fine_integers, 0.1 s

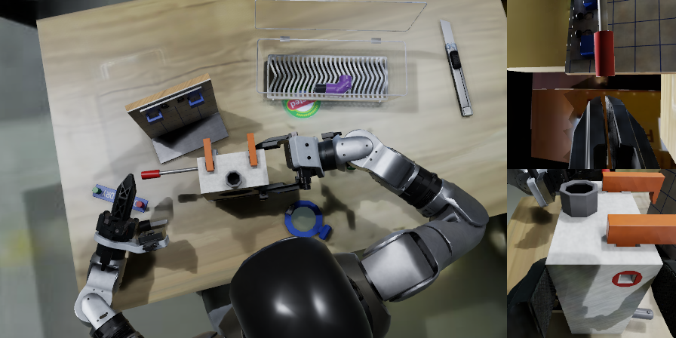R 220 -51 113, 32 91 -26, 94 -33 0, 60. L 299 145 112, 71 -67 23, 25 -8 -97, 2. Camera 100 19 931, 15 -8 -99, -46 -89 0
21972,-5128,11252,-16758,-11875,-12864,5990,29915,14504,11195,-5512,15051,-18192,203

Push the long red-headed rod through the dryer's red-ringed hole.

21994,-5139,11252,-16757,-11865,-12864,1862,30521,14736,11682,-5599,14846,-18176,152
